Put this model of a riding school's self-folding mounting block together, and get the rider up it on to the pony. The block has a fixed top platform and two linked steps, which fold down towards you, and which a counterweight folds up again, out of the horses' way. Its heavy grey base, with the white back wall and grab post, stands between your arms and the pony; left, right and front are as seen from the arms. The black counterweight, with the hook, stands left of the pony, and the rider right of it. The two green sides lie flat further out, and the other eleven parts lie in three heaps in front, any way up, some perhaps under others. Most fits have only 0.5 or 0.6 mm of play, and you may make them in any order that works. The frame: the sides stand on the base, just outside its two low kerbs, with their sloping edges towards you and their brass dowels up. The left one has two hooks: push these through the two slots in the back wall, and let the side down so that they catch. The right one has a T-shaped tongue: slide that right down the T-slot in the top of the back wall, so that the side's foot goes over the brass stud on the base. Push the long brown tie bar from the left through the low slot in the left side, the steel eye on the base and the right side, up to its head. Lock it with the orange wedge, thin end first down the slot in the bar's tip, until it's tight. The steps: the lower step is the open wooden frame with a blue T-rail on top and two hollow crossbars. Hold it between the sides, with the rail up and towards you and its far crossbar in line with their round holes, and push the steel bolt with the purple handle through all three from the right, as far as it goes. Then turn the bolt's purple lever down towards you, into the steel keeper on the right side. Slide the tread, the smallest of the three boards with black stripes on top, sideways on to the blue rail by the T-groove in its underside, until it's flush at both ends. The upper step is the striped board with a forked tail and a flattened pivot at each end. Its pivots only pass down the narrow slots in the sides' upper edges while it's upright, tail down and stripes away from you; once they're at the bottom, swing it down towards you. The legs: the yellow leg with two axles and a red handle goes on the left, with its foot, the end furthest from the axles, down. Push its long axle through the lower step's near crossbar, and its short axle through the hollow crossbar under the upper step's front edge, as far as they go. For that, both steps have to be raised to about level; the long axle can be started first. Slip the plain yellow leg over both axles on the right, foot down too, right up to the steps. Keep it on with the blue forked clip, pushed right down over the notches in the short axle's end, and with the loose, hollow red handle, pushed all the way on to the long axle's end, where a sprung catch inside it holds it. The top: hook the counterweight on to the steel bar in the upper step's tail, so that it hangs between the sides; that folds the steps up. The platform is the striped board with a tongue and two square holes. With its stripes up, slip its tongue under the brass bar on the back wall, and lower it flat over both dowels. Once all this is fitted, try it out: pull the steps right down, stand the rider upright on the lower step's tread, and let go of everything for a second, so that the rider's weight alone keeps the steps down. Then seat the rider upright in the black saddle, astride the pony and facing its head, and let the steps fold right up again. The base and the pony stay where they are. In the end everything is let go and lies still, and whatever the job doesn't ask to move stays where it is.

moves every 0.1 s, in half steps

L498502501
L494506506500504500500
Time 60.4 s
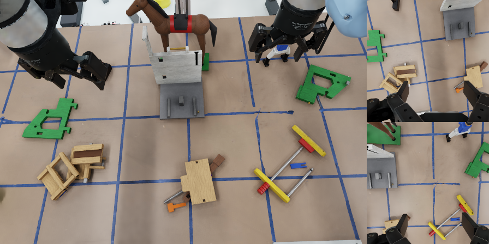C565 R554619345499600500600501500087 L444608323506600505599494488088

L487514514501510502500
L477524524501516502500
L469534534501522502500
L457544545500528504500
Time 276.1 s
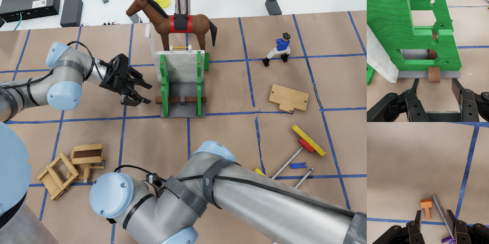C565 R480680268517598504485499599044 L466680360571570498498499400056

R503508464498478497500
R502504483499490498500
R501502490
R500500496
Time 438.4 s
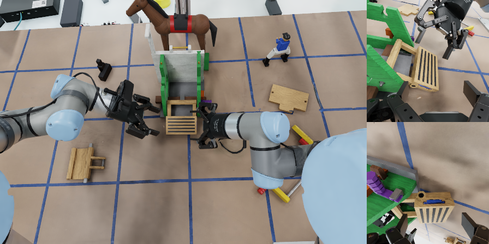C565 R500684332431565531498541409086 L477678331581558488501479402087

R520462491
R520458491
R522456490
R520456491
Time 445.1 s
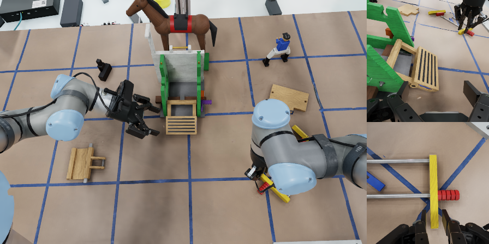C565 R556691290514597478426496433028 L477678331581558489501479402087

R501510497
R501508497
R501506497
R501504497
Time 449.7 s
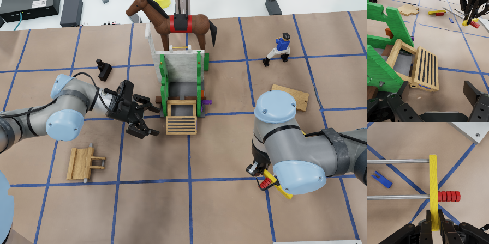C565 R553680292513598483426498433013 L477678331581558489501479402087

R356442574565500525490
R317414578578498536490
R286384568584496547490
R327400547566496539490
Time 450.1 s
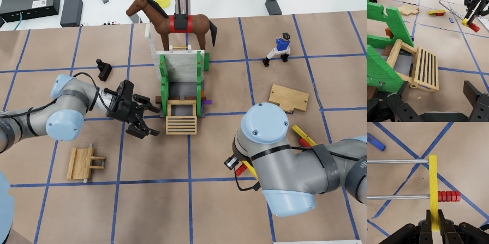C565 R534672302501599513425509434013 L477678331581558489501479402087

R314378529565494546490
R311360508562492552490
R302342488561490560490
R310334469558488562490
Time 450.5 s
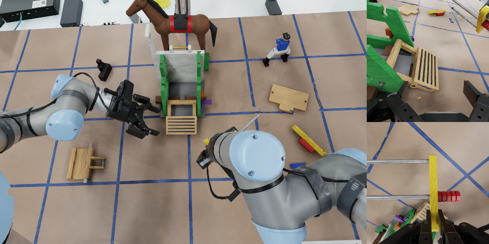C565 R512656304480590538425511435013 L477678331581558489501479402087

R336346457549486558490
R375376458537488546490
R420416467524492530490
R453450478514494517490
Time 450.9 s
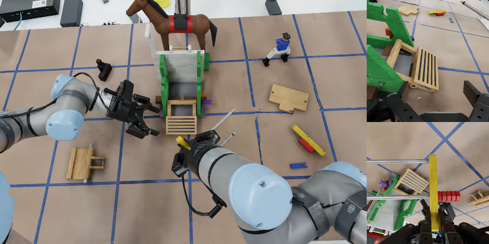C565 R495641300462577551426508433013 L477678331581558489501479402087

R476474486508496509490
R489488493503498505490
R495494496
R498498497
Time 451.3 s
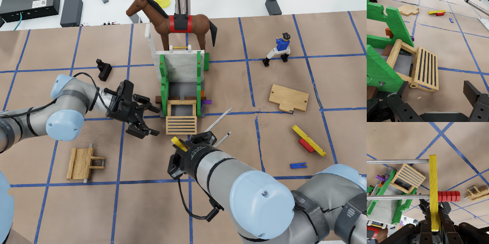C565 R493639299459575552427507432013 L477678331581558489501479402087

hold
hold
L504492491502506496460
L508484482502514492460
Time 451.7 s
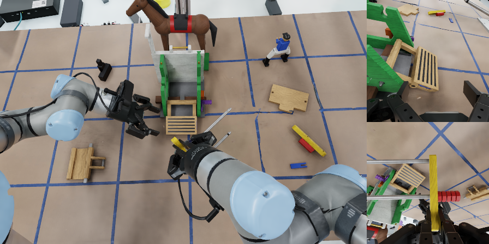C565 R493639299459575552427507432013 L478678331581558488501479402087

L509484483502514492460
L512476480503518489490
L514472476504520486460
L517468472503522485469
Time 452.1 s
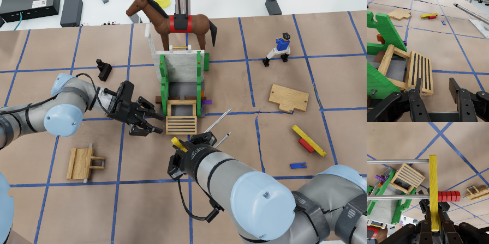C565 R493639299459575552427507432013 L479675328582554483493480402047

L517466470504524482482
L518464467504526482481
L518464467504526482492
L518464467504526482500
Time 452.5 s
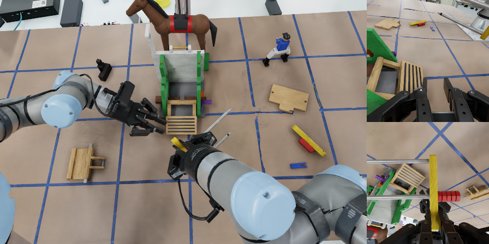C565 R493639299458575552427507432013 L481671324584549475481482403029

L518466467504526482500
L517472472503522485500
L517472472503522485500
L516472471501522486500
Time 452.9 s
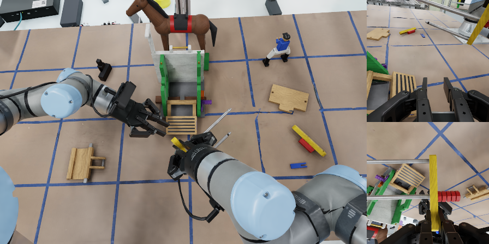C565 R493639299458575552427507432013 L483668320584543467471485406029

L516470468503524485500
L516468468503524485500
L514474472502522487500
L514472472501522486500
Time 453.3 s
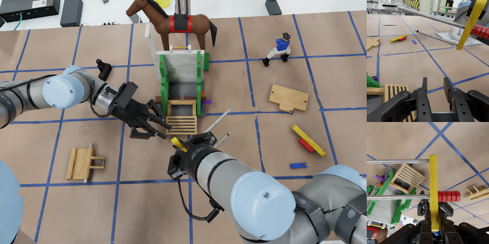C565 R493639299458575552427507432013 L485664317583538459461488409029

L516472471501522486500
L516470468503524485500
L518468467503524485500
L514474472504522486500
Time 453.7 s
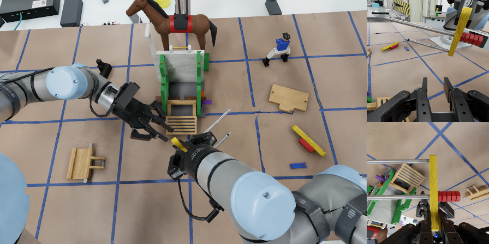C565 R493639299458575552427507432013 L486661313581534452452491413029

L514472472503522485500
L514472472503522485500
L515470469502524483500
L516468468502524483500
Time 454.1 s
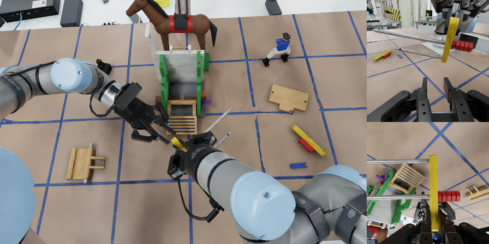C565 R493638299459575552427507432013 L488657309578529445443495418029

L514474472501520486500
L514474472501522486500
L514472472503522485500
L515470469503524485500
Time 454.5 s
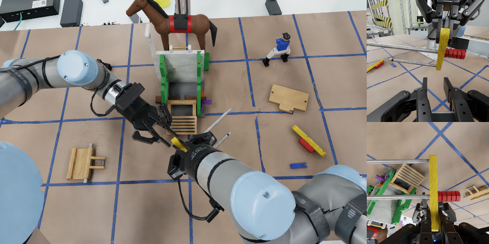C565 R493639299459575552427507432013 L490654306574525438436500423029

L516472471503524485500
L514474472503524485500
L513476474503522485500
L510482481503516489500
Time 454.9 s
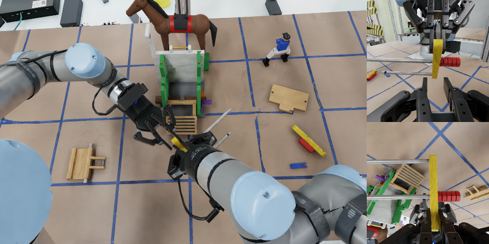C565 R493639299459575552427507432013 L492651302569521431429505430029

L507488487501512493500
L505492493501506497500
L502496496
hold
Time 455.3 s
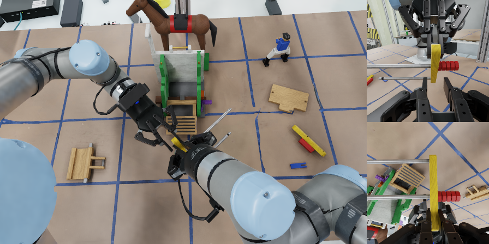C565 R493639299459575552427507432013 L492650301567520429427506432029

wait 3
L506502494
L512504489
L516504484
L519506480
L517506481
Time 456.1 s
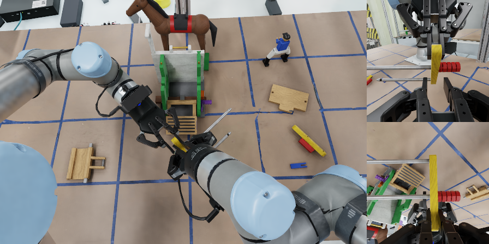C565 R493639299459575552427507432013 L494650300567520429426507433029

L517506481
L516506484
L516504484
L514504485
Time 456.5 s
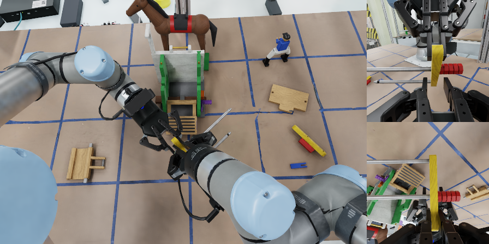C565 R493639299459575552427507432013 L496651298567520429426507433029

L513504486
L511504487
L512504489
L510502490
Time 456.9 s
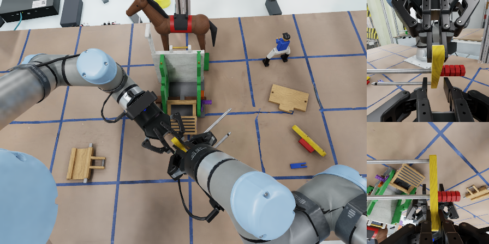C565 R493639299459575552427507432013 L497651296567520429426507433029

L508502491
L508502491
L507502492
L508502493
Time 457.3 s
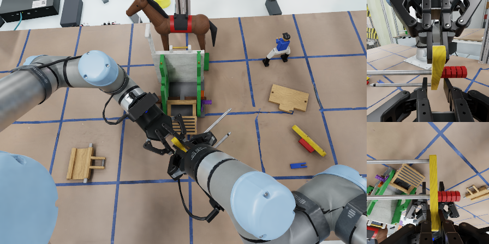C565 R493639299459575552427507432013 L498651295567520429426507433029

L506502494
L506502494
L506502494
L506502494
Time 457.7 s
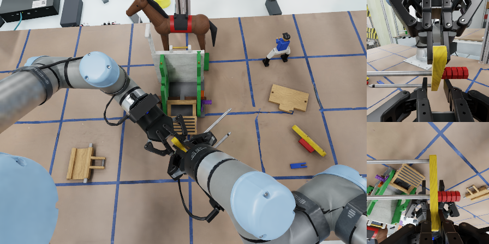C565 R493639299459575552427507432013 L499651295567520429426507433029

L505502493
L505502493
L505502493
L508502493
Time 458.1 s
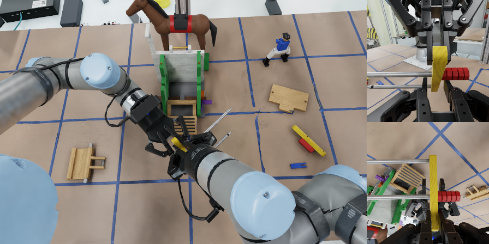C565 R493639299459575552427507432013 L499652294567520429426507433029

L506502494
L504502495
L502502496
hold
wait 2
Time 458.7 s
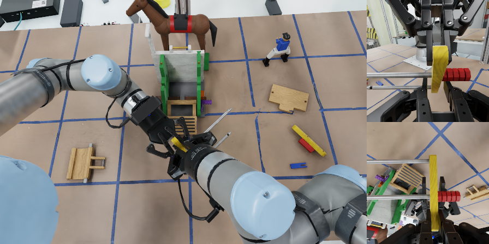C565 R493639299459575552427507432013 L500652293567520429427507432029

L500500500500500500471
L500498500500500500471
L501498502500500500471
hold
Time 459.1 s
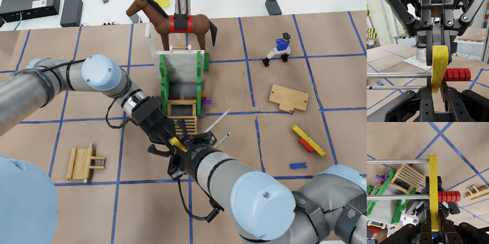C565 R493639299459575552427507432013 L500652293567520429427507432015

L501500502500500500483
L500500500500500500486
L500500500500500500486
L500500500500500500486
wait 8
R500500500500500500530
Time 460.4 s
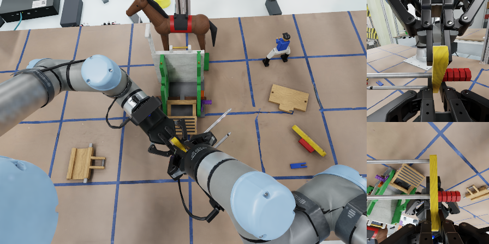C565 R493639299459575552427507432013 L500652293567520429427507432014

R500500500500500500530
R500500500500500500530
R500500500500500500530
R500500500500500500519
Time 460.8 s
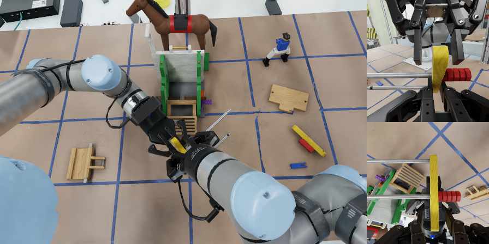C565 R493639299459575552427507432041 L500652293567520429427506432014

hold
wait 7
R503490494
R509482488
R512478484
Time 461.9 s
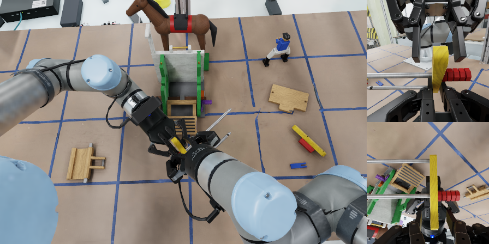C565 R493638298458574552427507432043 L500652293567520429427507432014

R514474480
R518470479
R518468476
R518470479
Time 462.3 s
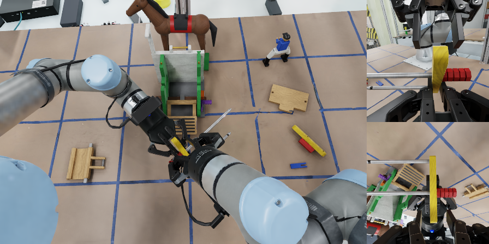C565 R495634296459574552427507432043 L500652293567520429427507432014

R518472479
R518474479
R513480483
R509488488
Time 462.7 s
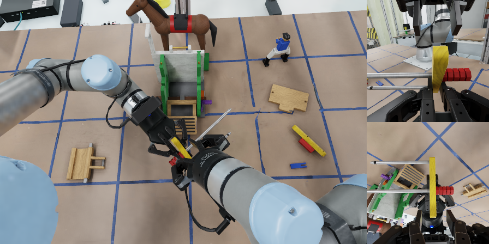C565 R497631294459574552427507432043 L500652293567520429427507432014

R505494493
R502498496
hold
hold
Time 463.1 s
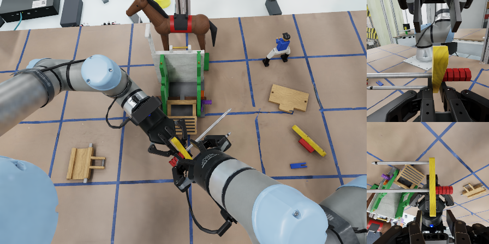C565 R498630293459574552427507432043 L500652293567520429427507432014

hold
L498502504503500501490
L487508510509500500490
L472520520520498495490
L452532534533496493490
L433546547547494490490
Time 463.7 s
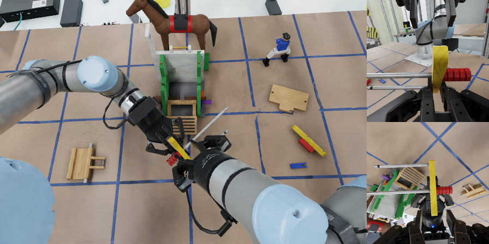C565 R498630293459575552427507432043 L497654295568524431427512432014

L411558562560492489490
L391568575573492491490
L374574585583492492490
L356576595592492496490
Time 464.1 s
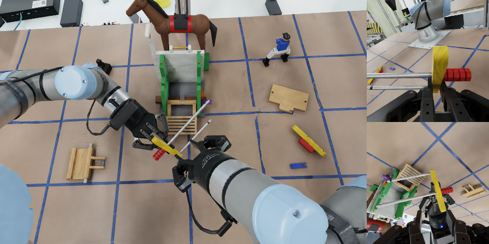C565 R498630293459575552427507432043 L485662304572539442431534436014

L341576601598492502490
L325574606601492507490
L314568605605492514490
L303560602603494520490
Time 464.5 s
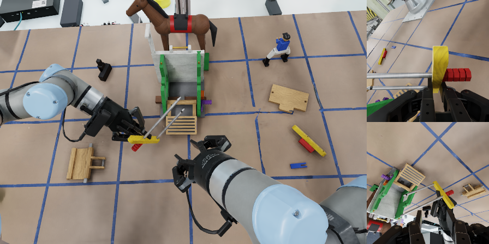C565 R498630293459575552427507432043 L466671316573559466432556453014

L297548596603494527490
L295536588597494533490
L298524577591496538490
L305514566583496541490
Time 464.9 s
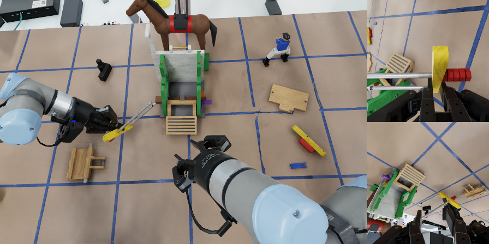C565 R498630293458575552427507432043 L442676327565576495426562476014

L317504555574496541490
L336498542564496540490
L356492531553496537490
L383490520543496531490
